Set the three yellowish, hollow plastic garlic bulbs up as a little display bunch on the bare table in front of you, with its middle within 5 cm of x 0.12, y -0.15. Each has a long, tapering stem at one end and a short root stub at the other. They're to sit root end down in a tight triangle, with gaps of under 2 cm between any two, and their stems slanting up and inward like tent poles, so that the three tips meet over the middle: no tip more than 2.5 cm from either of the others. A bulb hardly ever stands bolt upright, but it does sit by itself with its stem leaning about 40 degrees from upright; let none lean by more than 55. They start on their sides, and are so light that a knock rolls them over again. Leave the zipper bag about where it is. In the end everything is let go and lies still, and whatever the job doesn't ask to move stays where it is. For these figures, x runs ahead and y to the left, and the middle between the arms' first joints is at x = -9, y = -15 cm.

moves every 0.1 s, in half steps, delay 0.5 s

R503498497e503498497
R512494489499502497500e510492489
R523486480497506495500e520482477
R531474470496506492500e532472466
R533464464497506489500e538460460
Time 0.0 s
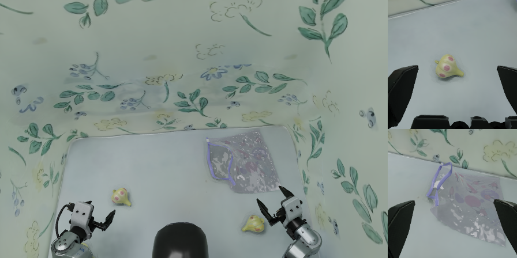C562 R557721308454528584588504546082e555730240 L425724299530558576594498465082e423724238

R530454461496502486500e542448455
R519446460494500485500e543438453
R507440460492496485500e542426457
R489440463490492484500e538420460
R474444470487486483500e533414469
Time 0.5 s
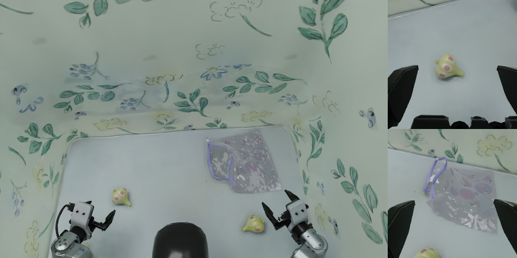C562 R562720303459533585590502543082e559726236 L425724299530558576594498465082e423724238

R458452474484482484500e530410480
R449462477481478487500e523412489
R442472479478476491500e518418497
R439480480477476492500e513426506
R443488481478480495500e509438511
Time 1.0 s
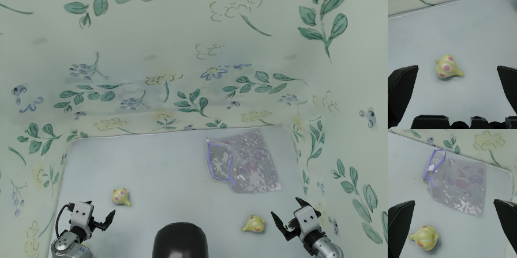C562 R565710295462546580589494546082e568711226 L425724299530558576594498465082e423724238

R449492483482482498500e504452512
R460494487485486499500e503464511
R475494492494492500500e502478507
R492494497e499492502
R500492500
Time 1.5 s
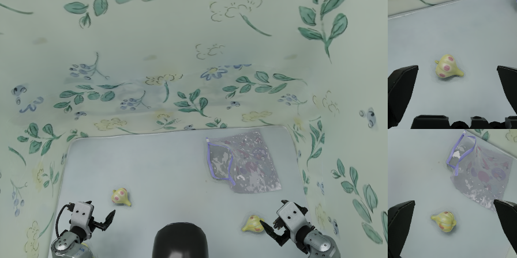C562 R552705289455565561578495563082e573692224 L425724299530558576594498465082e423724238

R503492503
R503492503
R503494503
R505494504
R503494503
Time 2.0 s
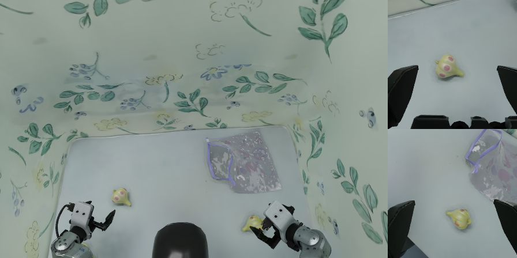C562 R545705287451571550572500570082e573686226 L425724299530558576594498465082e423724238

R504494501
R502498501
hold
hold
L499502497e499500497
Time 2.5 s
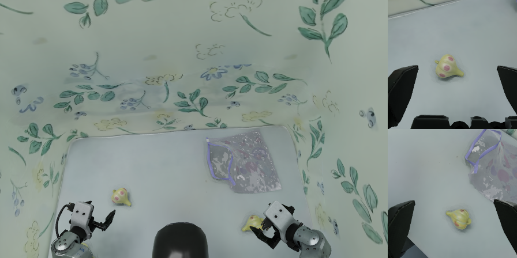C562 R545705287451571551572500570082e573686226 L425724299530558576594498465082e423724238

L493504489497498501500e497496489
L485508480494496500500e497492476
L478508470491494501500e495484465
L476504463491494501500e494478454
L474500458493494502500e495470446
L473492455493494502500e495464444
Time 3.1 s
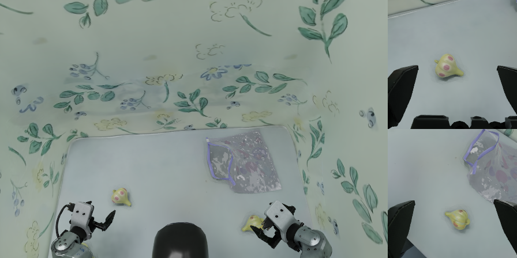C562 R546704287451570552572499569082e573686226 L425725299530558576594498465082e423723237

L475484456494494504500e495456444
L478474457496496505500e497448444
L485466461498496506500e500444448
L491458470501498504500e502440454
L495454477503498505500e502438463
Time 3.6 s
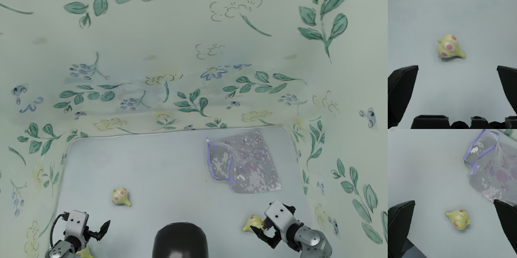C562 R546704287451570552572499569082e573686226 L420728290526565571595495470082e422719228

L501452485503500505500e504440470
L504452493504500506500e503442478
L507454498505502504500e504448482
L508458503e504456489
L507466504e503468492
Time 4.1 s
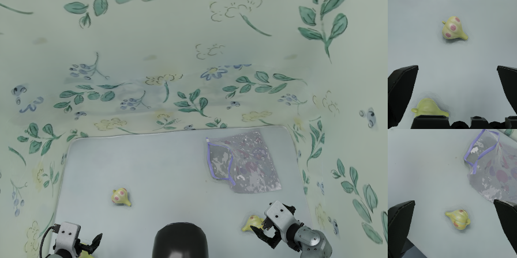C562 R546704287451570552572500569082e573686226 L416724280521572567596496473082e422707216

L503476503e501480496
L499484502e501490498
L495490503
L496494501
L496494501
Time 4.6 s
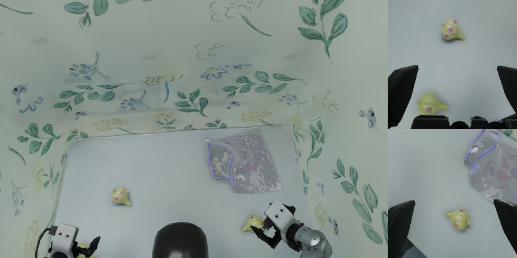C562 R546704287451570552572500569082e573686226 L418716278520573566596499472082e422695211

L496494501
L496496499
hold
hold
hold
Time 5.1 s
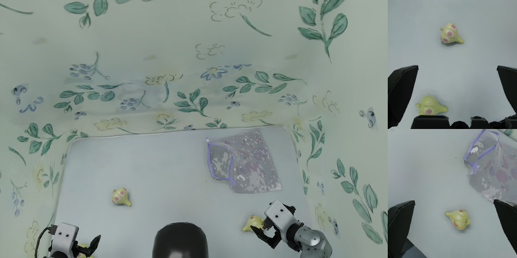C562 R546704287451570552572499569082e573686226 L419715278520572567596499472082e423693211

L509508499506494513500
L520518498513486525500
L531530495517484531500
L532538492518484529500
L527542488521482526500e619388413
L523544489522480522500e607230464
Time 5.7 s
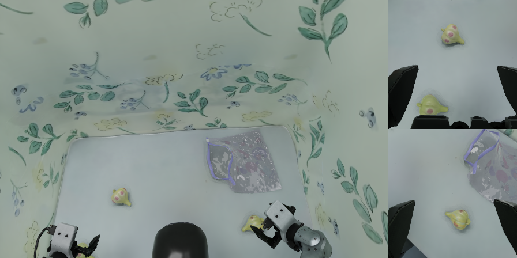C562 R546704287451570552572499569082e573686226 L418714278518571568596501474082e424694210

L521524499540478513500
L522512503559470505500
L520516492556464497500
L515528488541466497500e514572471
L505544478525466494500e513566479
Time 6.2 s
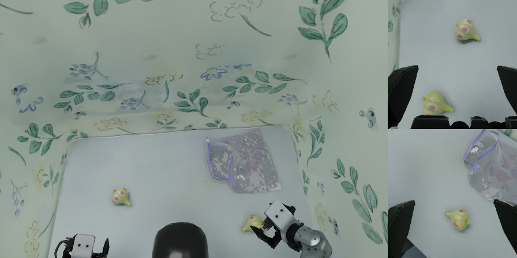C562 R546704287451570552572500569082e573686226 L421723275493567574597523488082e435697200

L500548475520464490500
L495546475517464487500
L495544475515464486500
L493544477511464485500
L492542479509464484500
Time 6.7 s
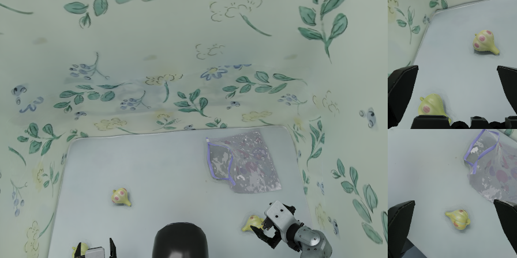C562 R546704287451570552572500569082e573686226 L421729273470541586594528519082e443682197

L490542480508464484500
L488542479506464483500
L485540480502464480500e506534506
L483540480499464479500e497530508
L493526489499476485500
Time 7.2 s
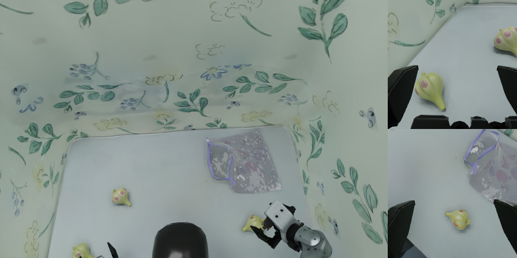C562 R546704287451570552572500569082e573686226 L418738268448533578585517550082e449696194

L492524491498478487500
L492522493498478487500
L490522492498478487500
L496514494499486491500
L496510499501490492500
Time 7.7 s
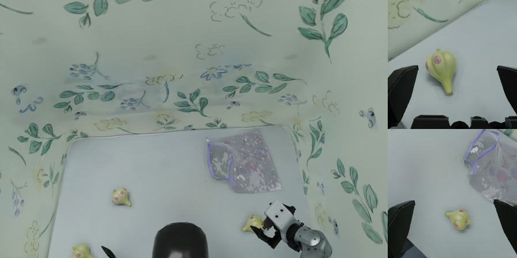C562 R546704287451570552572500569082e573686226 L412746264431538562569507572082e452705195

L495508503501490492500
L494508504501488492500
L497508503500490494500
L499506504500492494500e483508507
L497506503500492494500e480506508
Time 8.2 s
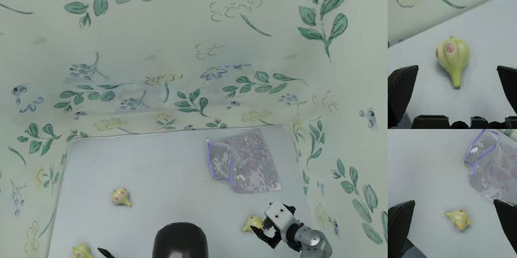C562 R546704287451570552572500569082e573686226 L409751262426544550557504582082e451710197

L498506506502492494500
L504502506504496495500
L506498506
L507498504
L506496506
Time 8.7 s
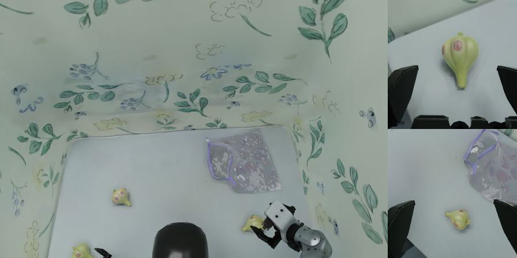C562 R546704287451570552572500569082e573686226 L407753261423548543550502587082e450712198

L506496506
L507496504
L504498506
L503498503
hold
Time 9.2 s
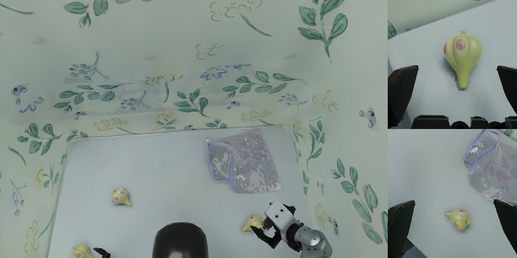C562 R546704287451570552572500569082e573686226 L406754261423549540547501588082e448713199

hold
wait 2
L484514511
L467530523499498502500
L470530515
L468530506496496501500
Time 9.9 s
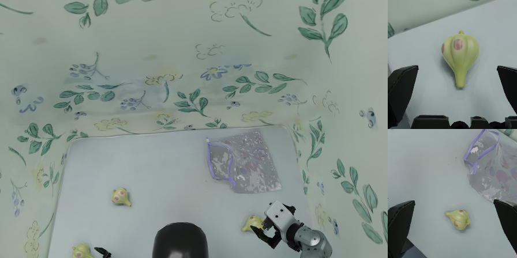C562 R546704287451570552572500569082e573686226 L407754262423549541547500588082e448714199

L468528508
L467528512
L473522506
L477518505496498501495
L480516504497498501495
L482514504498498499493
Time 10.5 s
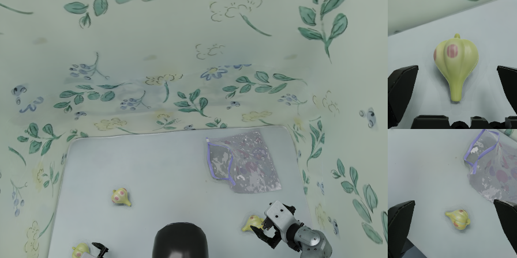C562 R546704287451570552572500569082e573686226 L402758266423548542547500588082e445719203

L483512501498498499495
L484508503
L485508501
L484508503
L485508501
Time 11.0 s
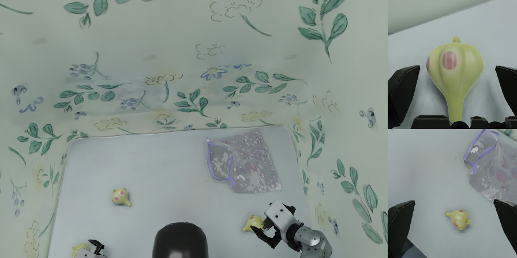C562 R546704287451570552572500569082e573686226 L397762269423548541548501588077e443722207

L489506501500498500495
L492504497500498500495
L494502498500498500491
L494500498500498500491
L494500498500498500491
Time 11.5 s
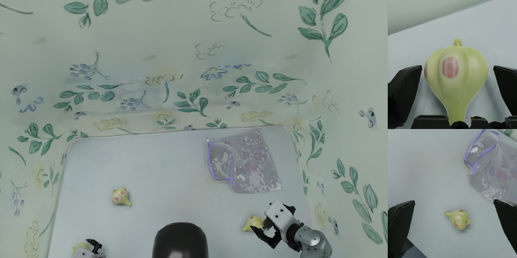C562 R546704287451570552572500569082e573686226 L395763270423548541547501588074e441723208

L494500498500498500491
L496500499500498500491
L498500499500500500491
L499500497500500500491
L501500498500500500495
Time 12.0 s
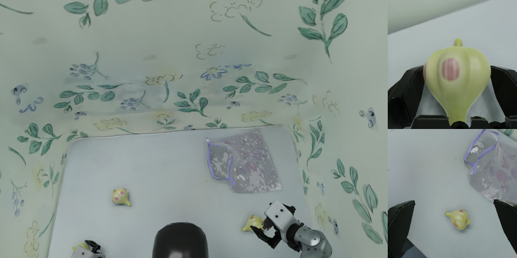C562 R546704287451570552572500569082e573686226 L395764270423548541548501588062e441723209

L501500498500500500495
L500500500500500500495
L500500500500500500506
hold
hold
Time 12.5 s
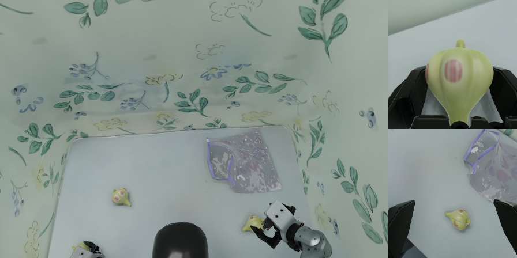C562 R546704287451570552572500569082e573686226 L394764270423548541547501588056e441724209

L508472501
L516442503500504500500
L542442518509520499500
L564458530516534497500
L575472541520542498500
L578474551521544499500
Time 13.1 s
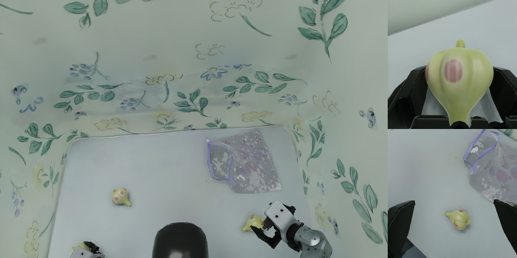C562 R546704287451570552572500569082e573686226 L394764270423548541547501588056e441723208

L576478557520544498500
L574480556518542497500
L556486542513530498500
L556484542513530498500
L562482548515534499500
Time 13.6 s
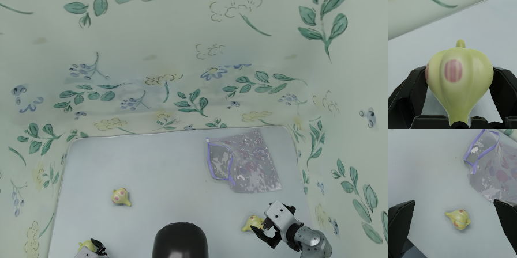C562 R546704287451570552572500569082e573686226 L404755274432546557562495578056e442717203

L555484543513528498500
L558484540513530498500
L565480545513534498500
L557482538511530497500
L560480535513532498500
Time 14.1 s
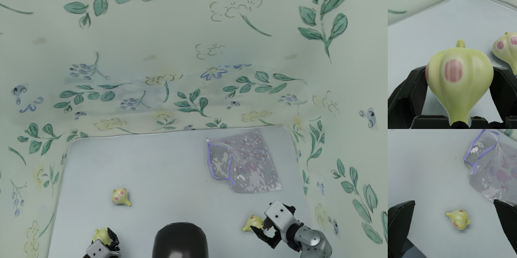C562 R546704287451570552572500569082e573686226 L418752283451539578580486558056e442717203

L571480534513536498500
L556482527511528497500
L556480521513530500500
L566476522516536503500
L577470521521542507500e497510509
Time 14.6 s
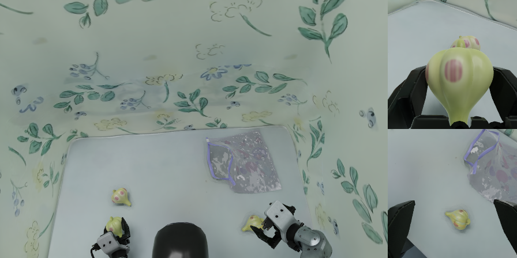C562 R546704287451570552572500569082e573686226 L429748292470532590591480537056e439719206

L577472515519542506500e497510509
L574472505519542506500
L575472502519544506500
L573474497520544504500
L571474494520544504500
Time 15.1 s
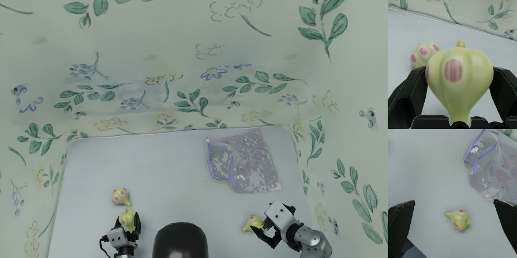C562 R546704287451570552572500569082e573686226 L442743298493522597597479511056e437720208

L569474489520544504500
L568474485519544506500
L567478482519544506500
L566478480519544506500
L562482478518542508500
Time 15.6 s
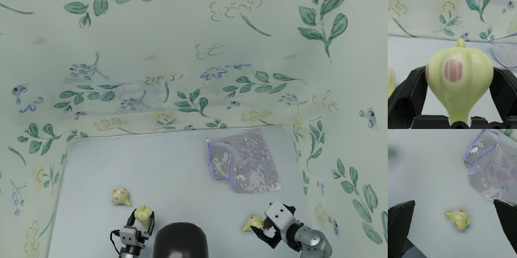C562 R546704287451570552572500569082e573686226 L457738299524508597596485477056e435721210

L561484476519540513500
L557486473520540515500
L556488472520540515500
L552490471518540514500
L550494470518540514500
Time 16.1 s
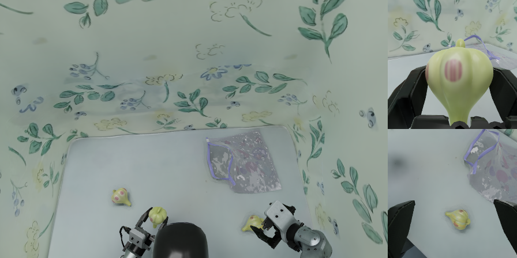C562 R546704287451570552572500569082e573686226 L471733295554497584584496446056e432721214

L548496469518540514500e496514524
L546498469518540514500e498514527
L540500469518540514500
L538504468518540516500
L534506467520538517500
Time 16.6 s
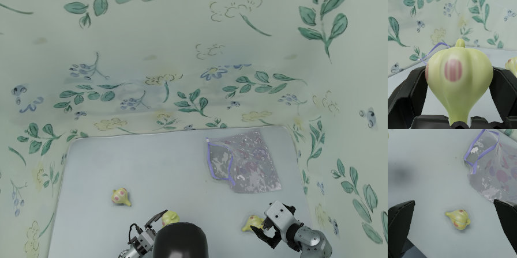C562 R546704287451570552572500569082e573686226 L482730290577494563564515424056e429722219

L532508468520538517500
L528510467519536519500
L525512468520536523500
L523514470520534523500
L522512471522534524500
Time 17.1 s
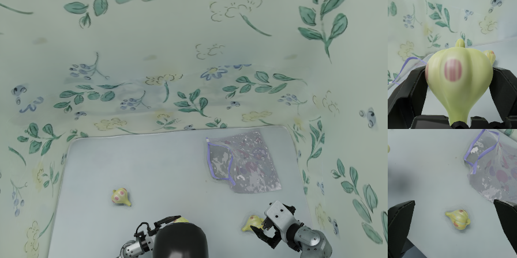C562 R546704287451570552572500569082e573686226 L491730283593497537535534413056e427725226

L520514471522532524500
L518516472521534526500
L515518473521534526500
L513520475521534526500
L510522476519532525500
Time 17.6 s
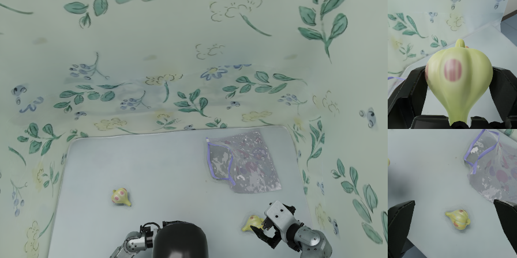C562 R546704287451570552572500569082e573686226 L496733277599510511505552415056e425725234

L509522480519532525500
L508522484520530528500
L505522485524526529500
L504522487524524531500
L503522491524524531500
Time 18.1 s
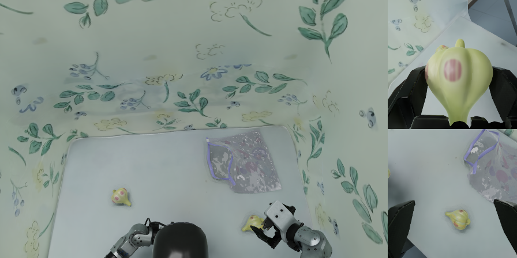C562 R546704287451570552572500569082e573686226 L499737272595529490473563427056e424726243

L499522496524524531500
L495522496525522532500
L492522499525522532500
L491520503525522532500
L485520508525522533500
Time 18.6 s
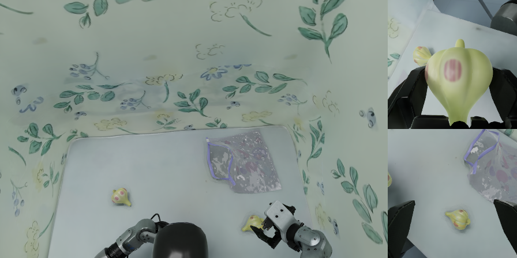C562 R546704287451570552572500569082e573686226 L499742270583552479445565448056e425725251

L482520511525522533500
L479518514525520533500
L475516517527516534500e501466547
L475516519529514535500e500460546
L473518518529512535500
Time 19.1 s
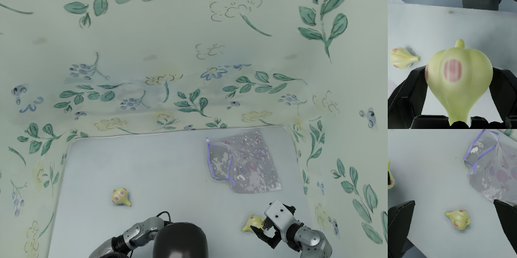C562 R546704287451570552572500569082e573686226 L497747270563575479423557471056e428724260

L478518516527510534500
L480514521527510532500
L486508516520506523500e512474533
L489508515520506521500e514470534
L490512511518506521500
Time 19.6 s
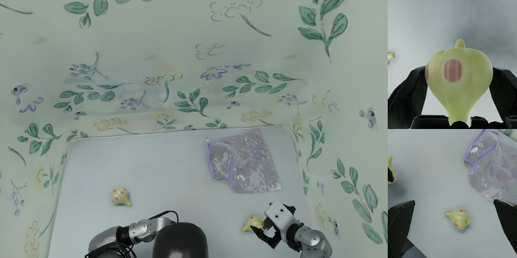C562 R546704287451570552572500569082e573686226 L491751274539592489408538493056e429719269

L495512509518506521500
L495506509512504515500
L495506509513504513500
L496508507514504515500e522474528
L499508510518506516500e532466538
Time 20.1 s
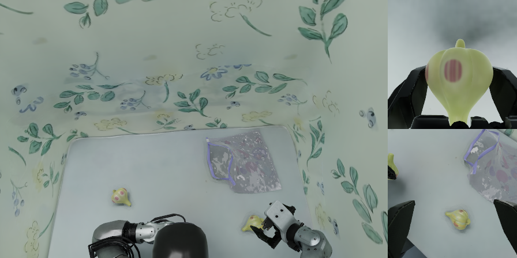C562 R546704287451570552572500569082e573686226 L488754278519598504402519504056e433716276

L496512507515504518500
L497510503509502511500
L498504506506500506500
L497498509506500502500e507480511
L501496511e505482510
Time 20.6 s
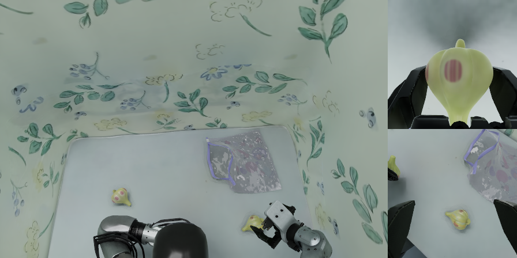C562 R546704287451570552572500569082e573686226 L487756279507599513401506510056e437713280

L500496506
L501498503
L501496504
L501498504
hold
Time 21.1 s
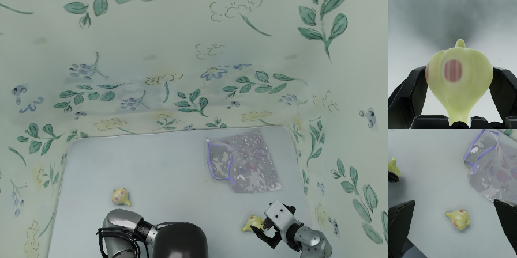C562 R546704287451570552572500569082e573686226 L486757279502598518401500511056e441710284

hold
hold
hold
L501514509
L501526515
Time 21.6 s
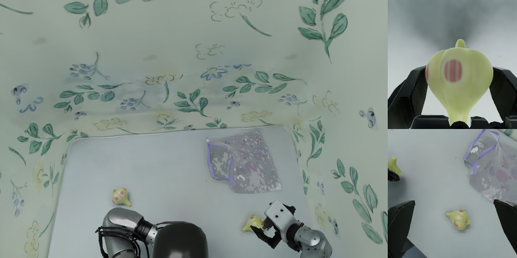C562 R546704287451570552572500569082e573686226 L486757280502598519401500511056e441709285

L500532519
L499528515501498503500e510486509
L499518510e513480513
L497516508
L496516507
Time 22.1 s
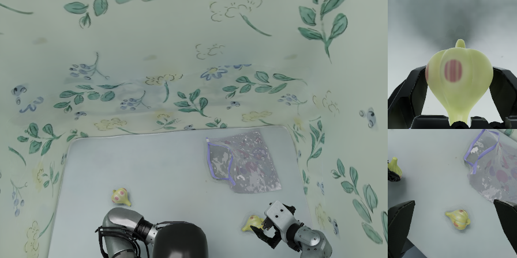C562 R546704287451570552572500569082e573686226 L487758280502598519401500511056e441709285

L499514510
L499512510
L501512511e510486508
L501512511e511484510
L497510509
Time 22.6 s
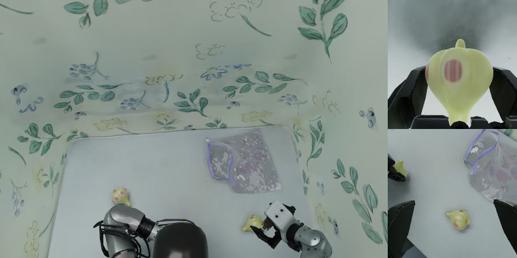C562 R546704287451570552572500569082e573686226 L487763283502598520401499511056e443707286

L497508503
L499504504
L499502504
L499502504
hold
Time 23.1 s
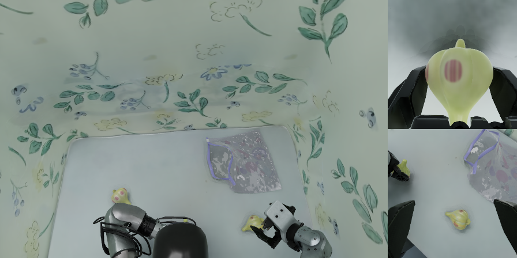C562 R546704287451570552572500569082e573686226 L487765285502598520401499512056e444705287

hold
L499502502499500502520
L500502500499500502520
L501500498500500500512
hold
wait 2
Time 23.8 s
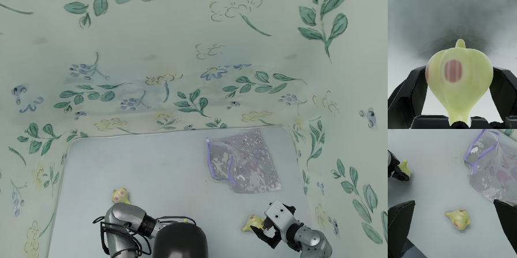C562 R546704287451570552572500569082e573686226 L487766285501598519401499511060e444705287

hold
hold
hold
hold
hold
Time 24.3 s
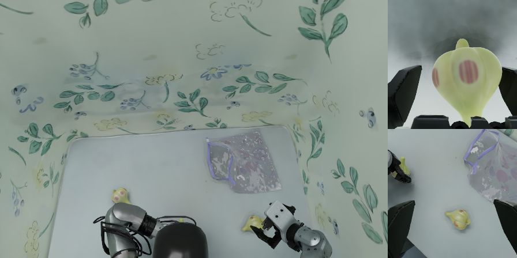C562 R546704287451570552572500569082e573686226 L487766285501598519401499511075e444704287

L500468494500500500506
L498436487500500500506
L484408492502494501500
L465400499502486501500
L448420510504478501500
L442446517506474502500e452436474
L447464520508474503500e461444472
L440476522505472504500
L436486523505468504500
